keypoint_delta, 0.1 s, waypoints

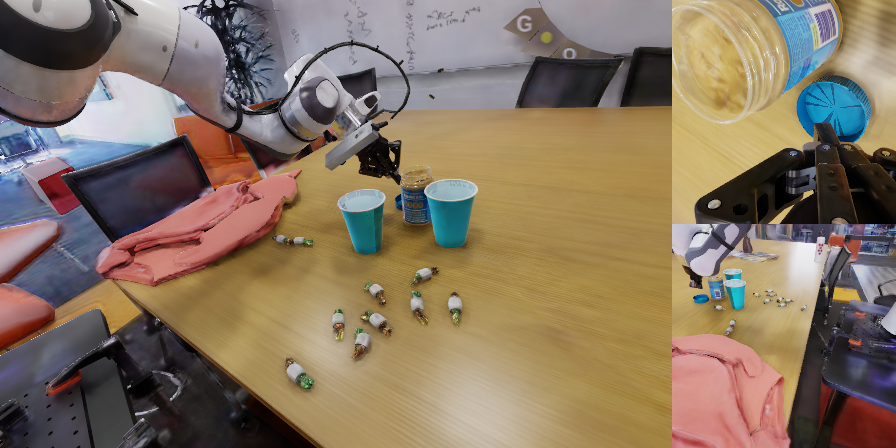R 97 332 742, 55 84 0, -79 52 33, 0. Camera 415, -9 50 86, 99 17 0

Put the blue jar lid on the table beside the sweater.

R496523516516488499518491498
